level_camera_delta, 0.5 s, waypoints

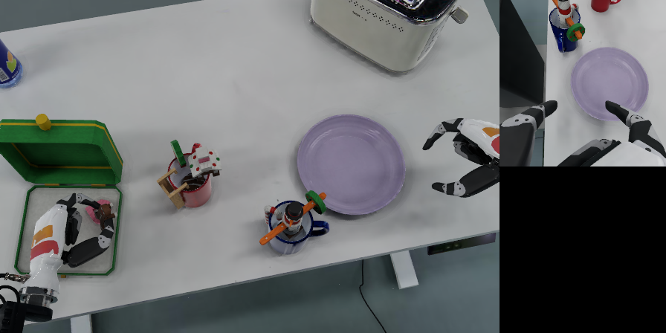R 281 765 309, -67 74 -5, -13 -4 99, 55, tips -7 93 205, -9 170 212, -16 119 145, -37 124 145, -55 128 144. L -242 857 255, 75 44 48, -49 -11 86, 23, tips -16 123 184, -11 174 184, 1 134 131, 21 141 129, 39 150 128. Camera 948, 0 93 37, 100 0 0

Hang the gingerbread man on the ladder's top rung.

R500500500500500500505t500501500m500500500 L552494513513485466477t500500500
